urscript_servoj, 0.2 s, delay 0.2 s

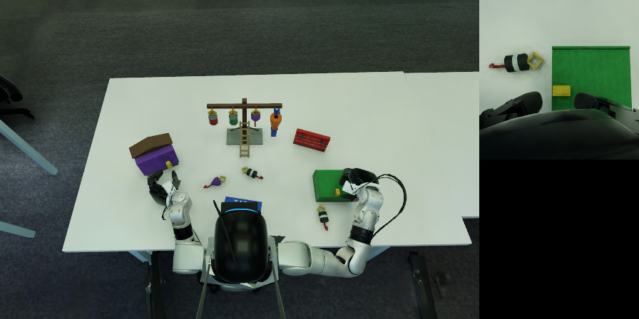R joints 7 -64 -34 2 -18 0 52, 241 -352 95, -2 43 -90, 100 0 -2, 33, tips -29 66 129, -30 106 124, -56 44 53. L joints -8 6 17 -34 -22 66 66, 319 267 81, 99 -9 -8, 9 100 -1, 33, tips 24 63 122, 30 108 124, 53 41 49. Camera -126 -10 995, 48 1 -88, 0 -100 -2
servoj([0.1199, -1.1255, -0.5865, 0.0277, -0.3203, 0.0062, 0.9062]) # right
rq_move(167) # right
set_thumb([-0.029, 0.066, 0.129]) # right
set_index([-0.030, 0.106, 0.124]) # right
set_middle([-0.056, 0.044, 0.053]) # right
servoj([-0.1411, 0.1035, 0.2948, -0.5878, -0.3904, 1.1490, 1.1555]) # left
rq_move(165) # left
set_thumb([0.024, 0.063, 0.122]) # left
set_index([0.030, 0.108, 0.124]) # left
set_middle([0.053, 0.041, 0.049]) # left

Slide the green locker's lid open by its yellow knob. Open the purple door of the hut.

servoj([0.1233, -1.1265, -0.5979, 0.0246, -0.3301, 0.0098, 0.8938]) # right
rq_move(151) # right
set_index([-0.029, 0.105, 0.124]) # right
servoj([-0.1364, 0.1039, 0.2951, -0.5857, -0.3885, 1.1495, 1.1560]) # left
rq_move(175) # left
set_thumb([0.024, 0.062, 0.122]) # left
set_index([0.030, 0.109, 0.125]) # left
